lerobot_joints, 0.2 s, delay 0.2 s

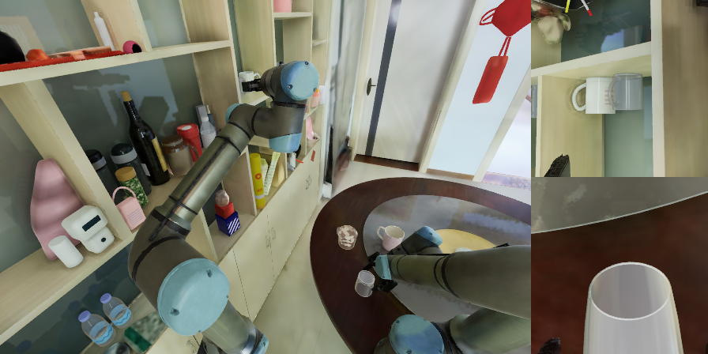R joints -83 -81 -151 -40 125 -93, 266 -255 66, -10 56 -82, -98 -18 0, 88. L joints -120 -80 -72 -46 146 -14, 431 159 828, 87 46 -17, -47 89 0, 87. Camera -338 -2 977, 82 19 -55, 17 -98 -9
{"right_j1.pos": -83.3, "right_j2.pos": -81.3, "right_j3.pos": -150.9, "right_j4.pos": -40.0, "right_j5.pos": 124.9, "right_j6.pos": -93.2, "right_grip.pos": 100, "left_j1.pos": -120.2, "left_j2.pos": -80.1, "left_j3.pos": -72.3, "left_j4.pos": -45.5, "left_j5.pos": 146.1, "left_j6.pos": -13.9, "left_grip.pos": 99}

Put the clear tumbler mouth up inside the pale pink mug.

{"right_j1.pos": -81.3, "right_j2.pos": -84.0, "right_j3.pos": -152.6, "right_j4.pos": -34.2, "right_j5.pos": 124.9, "right_j6.pos": -90.7, "right_grip.pos": 99, "left_j1.pos": -120.2, "left_j2.pos": -80.1, "left_j3.pos": -72.3, "left_j4.pos": -45.5, "left_j5.pos": 146.1, "left_j6.pos": -13.9, "left_grip.pos": 100}
